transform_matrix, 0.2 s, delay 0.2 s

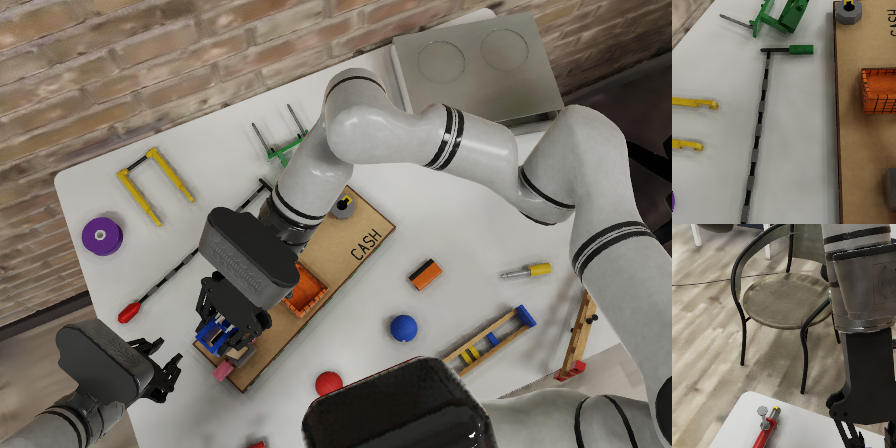R 244 122 244, -30 64 -70, 91 41 0, 29. L 264 209 138, 31 -39 -87, -88 -47 -11, 25. Camera 116 27 990, 25 -11 -96, -39 -92 0
right matrix: -0.291 0.910 -0.295 0.244 0.642 0.415 0.645 0.122 0.709 -0.002 -0.705 0.244; gripper: 0.029
left matrix: 0.362 -0.879 0.310 0.264 -0.795 -0.465 -0.390 0.209 0.487 -0.105 -0.867 0.138; gripper: 0.025

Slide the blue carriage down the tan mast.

right matrix: -0.292 0.910 -0.294 0.244 0.642 0.415 0.645 0.122 0.709 0.000 -0.706 0.235; gripper: 0.000
